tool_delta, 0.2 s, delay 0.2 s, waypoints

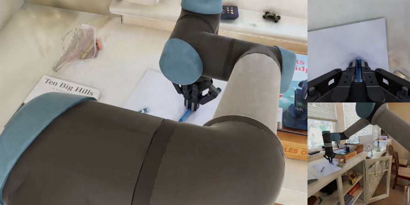R 87 725 648, 0 100 0, 82 0 -57, 7. Camera 750, 0 74 67, 100 0 0

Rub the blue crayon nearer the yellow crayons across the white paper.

R511525499500500500493
